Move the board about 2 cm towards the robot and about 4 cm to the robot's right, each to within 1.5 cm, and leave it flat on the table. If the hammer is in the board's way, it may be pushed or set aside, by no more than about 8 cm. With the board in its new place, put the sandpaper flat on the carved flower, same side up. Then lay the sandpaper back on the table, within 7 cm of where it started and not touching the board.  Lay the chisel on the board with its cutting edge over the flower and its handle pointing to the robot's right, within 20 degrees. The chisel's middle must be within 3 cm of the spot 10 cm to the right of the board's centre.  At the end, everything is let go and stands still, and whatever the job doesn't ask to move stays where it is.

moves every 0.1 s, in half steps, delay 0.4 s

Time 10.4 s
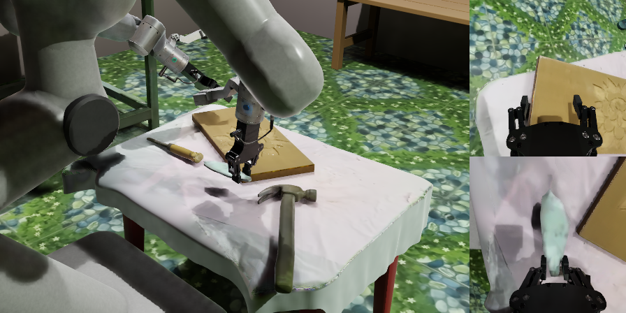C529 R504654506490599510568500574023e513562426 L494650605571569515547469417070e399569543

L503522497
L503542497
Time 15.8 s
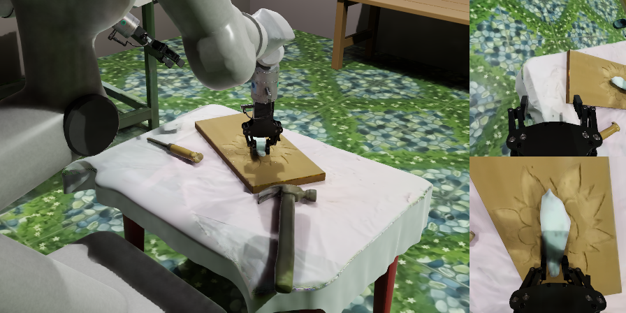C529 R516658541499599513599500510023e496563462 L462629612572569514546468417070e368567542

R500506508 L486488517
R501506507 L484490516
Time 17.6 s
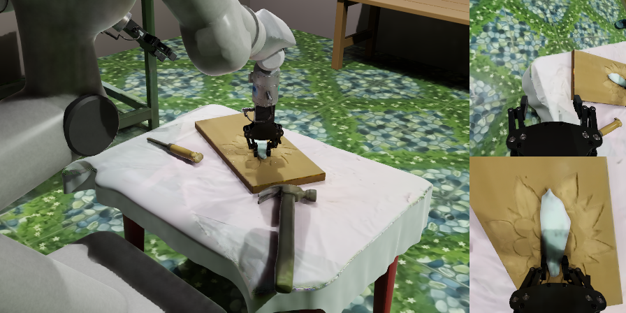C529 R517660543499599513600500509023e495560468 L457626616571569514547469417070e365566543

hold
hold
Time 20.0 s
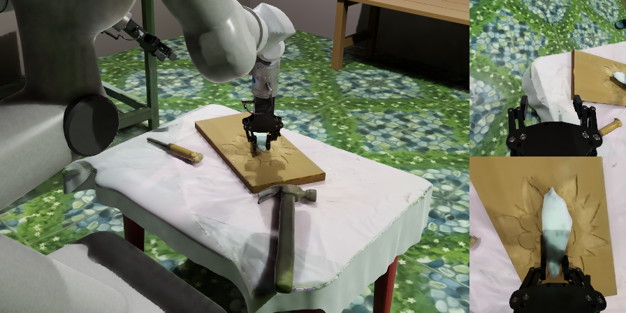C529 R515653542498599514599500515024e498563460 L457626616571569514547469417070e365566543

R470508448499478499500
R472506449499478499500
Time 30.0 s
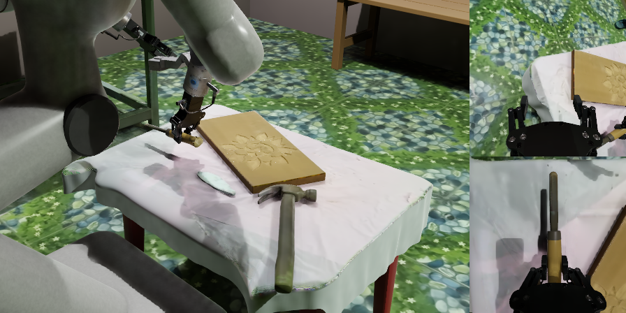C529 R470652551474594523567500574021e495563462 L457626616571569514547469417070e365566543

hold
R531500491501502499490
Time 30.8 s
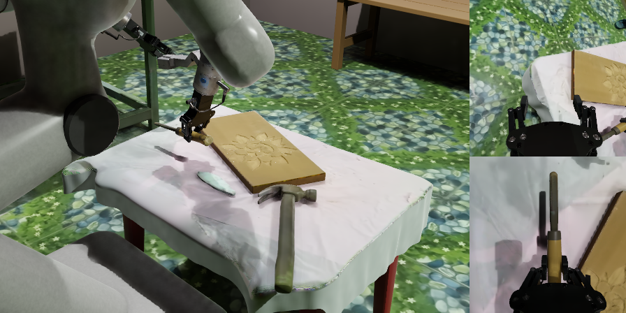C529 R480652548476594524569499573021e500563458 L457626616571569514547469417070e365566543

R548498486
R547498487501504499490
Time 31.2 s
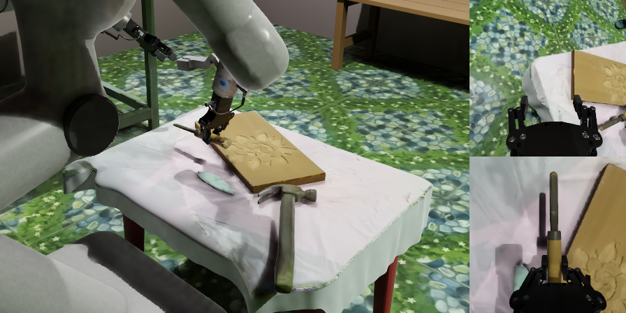C529 R491652544478594526571498571021e505562454 L457626616571569514547469417070e365566543

R547498487
R545498489501504499490
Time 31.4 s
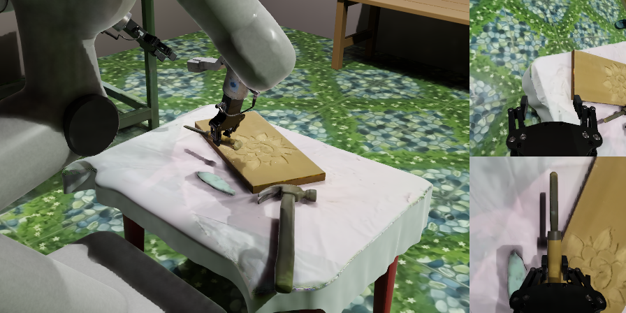C529 R495652543478594526571497570021e507562452 L457626616571569514547469417070e365566543

R559496486503504500490
R576498477501508499490
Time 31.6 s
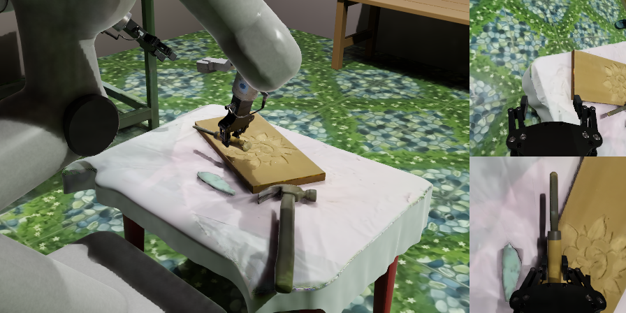C529 R502651541480594527573496568021e509561449 L457626616571569514547469417070e365566543

R551500483501506499490
R548500486
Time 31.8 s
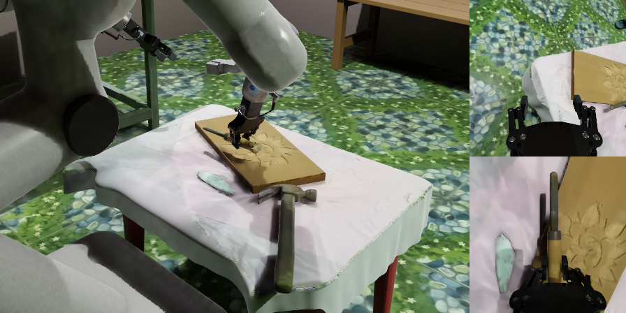C529 R506651540480594528574495568021e511560448 L457626616571569514547469417070e365566543

R559500483500504500490
R569500479501508499490
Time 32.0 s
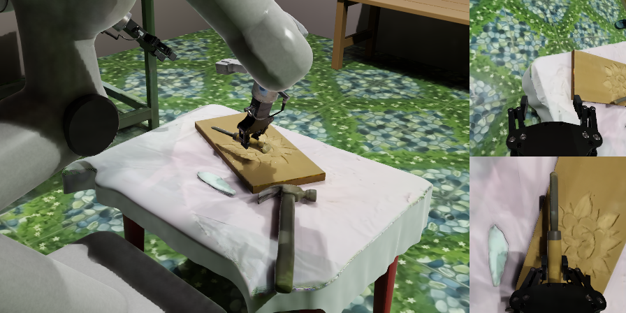C529 R514651538482594529575494566021e512560446 L457626616571569514547469417070e365566543

R549498484
R534512489
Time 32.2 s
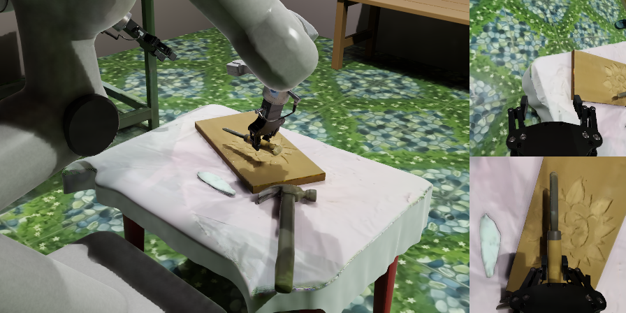C529 R517651537482594530575494566021e514559445 L457626616571569514547469417070e365566543

R525522494
R520524497
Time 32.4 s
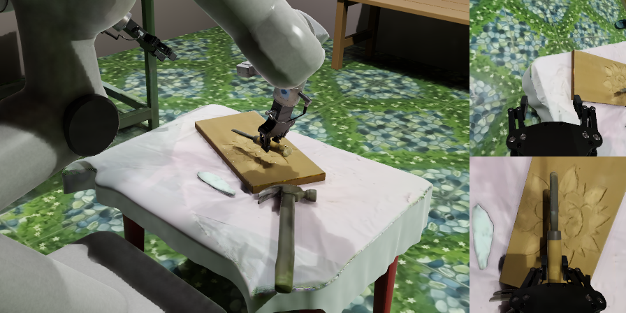C529 R524651534483594530577493564021e515558444 L457626616571569514547469417070e365566543

R514518500
R511514500
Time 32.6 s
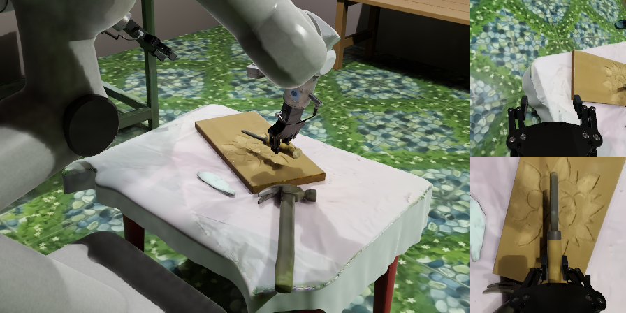C529 R528652533483594531577493563021e516557444 L457626616571569514547469417070e365566543

R508510500
R508510500
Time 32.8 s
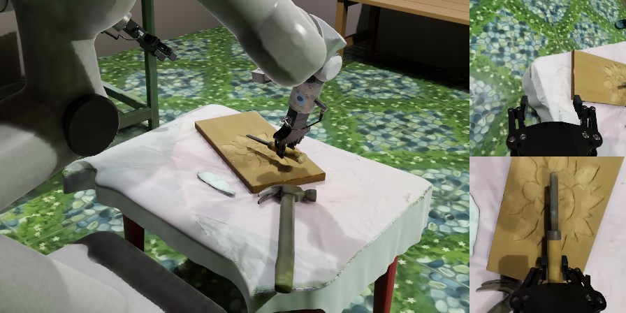C529 R530654532483594531577493563021e516557445 L457626616571569514547469417070e365566543

R508510500
R508510500
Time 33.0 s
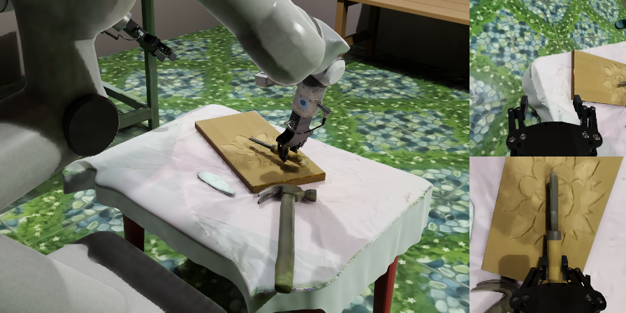C529 R531656532483594531577493563021e515557447 L457626616571569514547469417070e365566543

R507510501
R503504503
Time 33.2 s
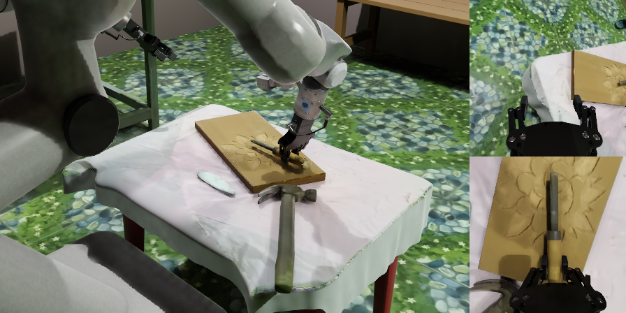C529 R532657532483594531577493563021e515557447 L457626616571569514547469417070e365566543

hold
hold
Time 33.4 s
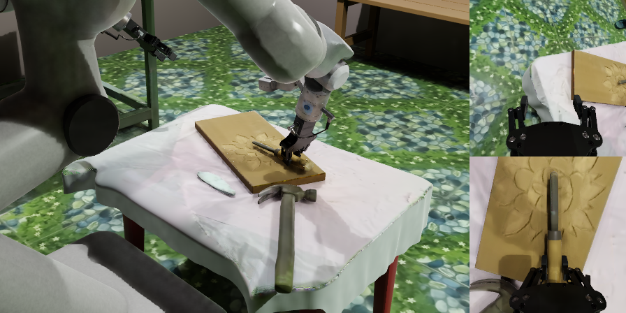C529 R533658531483594531577493563021e515557448 L457626616571569514547469417070e365566543

hold
hold
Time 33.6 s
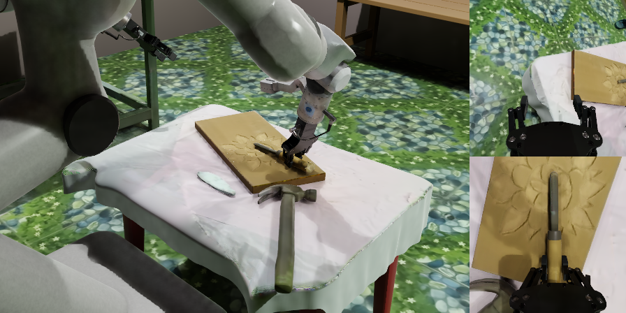C529 R534659531483594531577493563021e515557449 L457626616571569514547469417070e365566543

hold
R499500501500500500529
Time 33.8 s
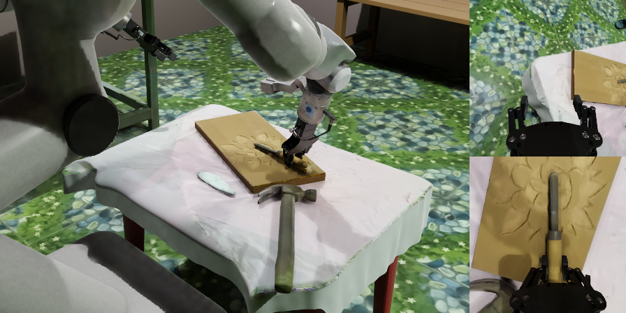C529 R534659531483594531577493563021e515557449 L457626616571569514547469417070e365566543

R499500501500500500530
R500500500500500500524
R500502500500500500507
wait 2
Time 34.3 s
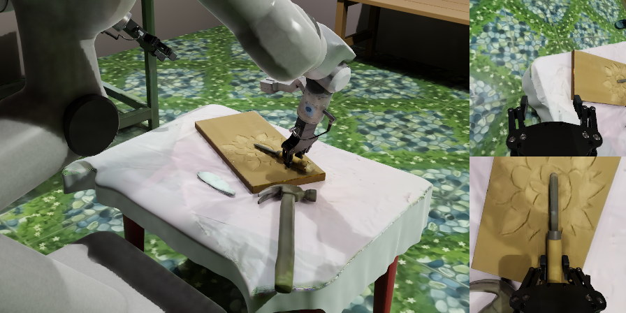C529 R534659532483594531577493563043e515557449 L457626616571569514547469417070e365566543

hold
R500482497
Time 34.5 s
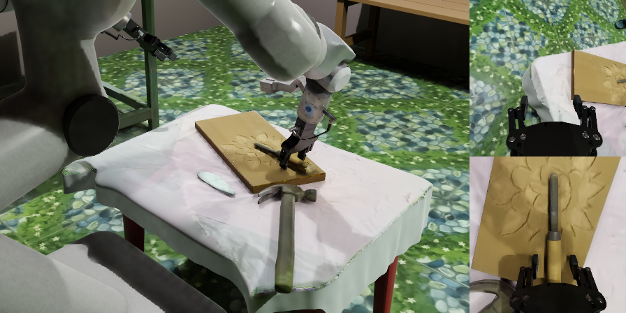C529 R534659532483594531577493563049e515557449 L457626616571569514547469417070e365566543

R497462497
R497438483
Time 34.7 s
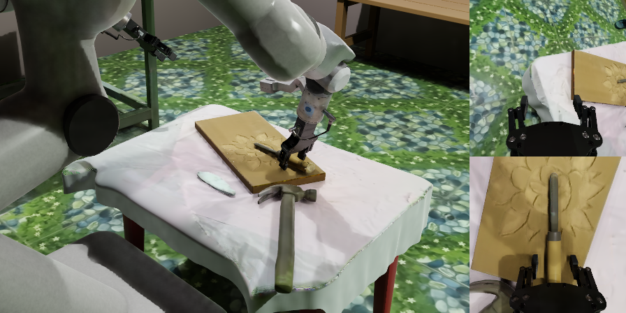C529 R534659532483594531577493563049e515557449 L457626616571569514547469417070e365566543

R496422470
R501420453
R500424443
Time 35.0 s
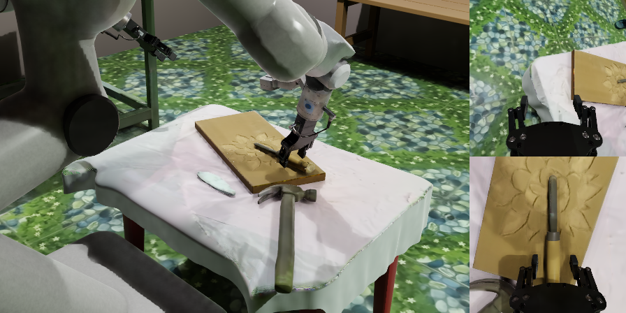C529 R534655532484594531577493563049e516556446 L457626616571569514547469417070e365566543

R501458459
R501490484
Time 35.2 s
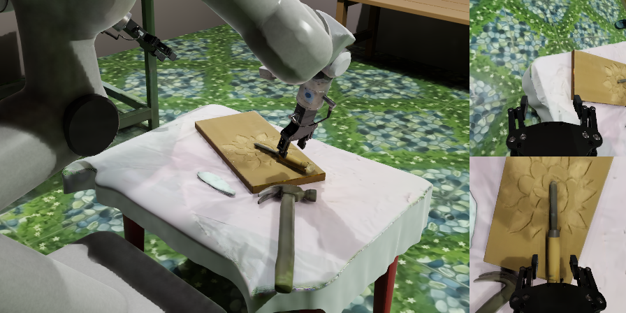C529 R533646529483594531577493563049e519555439 L457626616571569514547469417070e365566543

R496502496
R497502497
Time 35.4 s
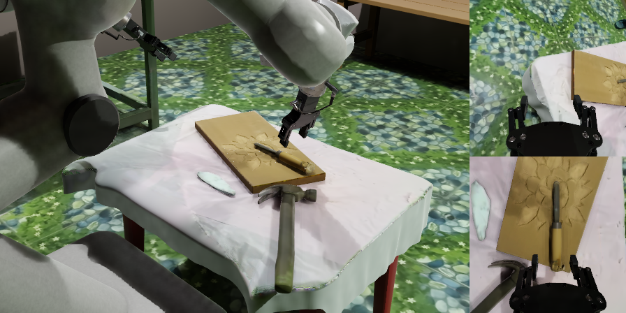C529 R533638524483594531577493563049e522553432 L457626616571569514547469417070e365566543

R497502497
R497502497
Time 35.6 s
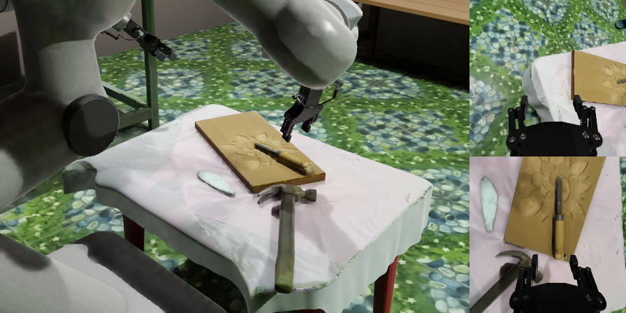C529 R534637523484594531577492563049e523552429 L457626616571569514547469417070e365566543

R497502497
hold
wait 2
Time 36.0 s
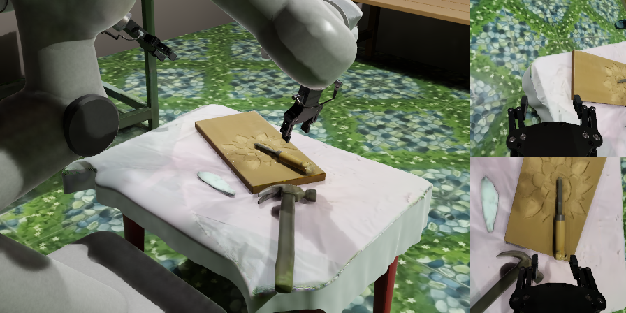C529 R533637523483594531577493563049e523552429 L457626616571569514547469417070e365566543

hold
hold
